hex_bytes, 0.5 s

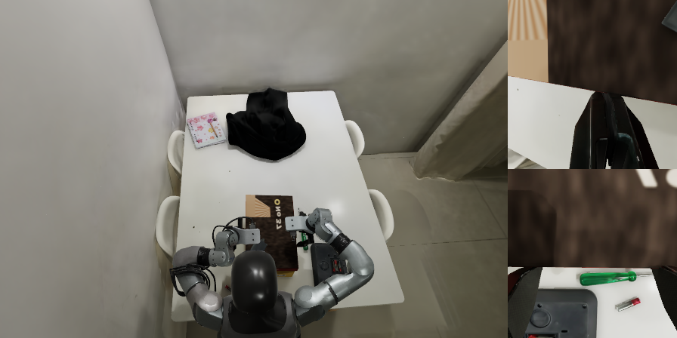R 169 1017 369, -34 94 0, 0 0 100, 81. L -32 1014 379, 33 81 48, 2 50 -86, 0. Camera 1164, 0 84 54, 100 -1 0

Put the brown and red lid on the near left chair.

7FC7FF8018077F98030028018078087F47EA805FFF
